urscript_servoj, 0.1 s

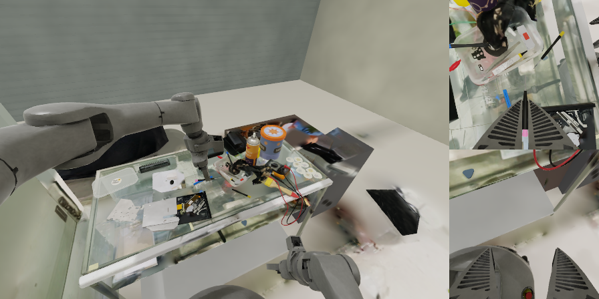R joints -75 0 0 -113 0 -69 0, 331 -226 -191, 33 0 -95, 0 -100 0, 119. L joints -25 26 90 -71 -17 52 -62, 593 95 57, 3 -14 -99, -98 -18 0, 7. Base. Camera 52 24 655, 78 0 -63, 0 -100 1
servoj([-1.3016, 0.0067, -0.0050, -1.9652, -0.0029, -1.2032, -0.0043]) # right
rq_move(2) # right
servoj([-0.4433, 0.4556, 1.5674, -1.2382, -0.2902, 0.9042, -1.0804]) # left
rq_move(240) # left
set_base([0.000, 0.000, 0.0000])

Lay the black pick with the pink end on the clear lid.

servoj([-0.4434, 0.5628, 1.5569, -1.3215, -0.2924, 0.9107, -1.0534]) # left
rq_move(255) # left
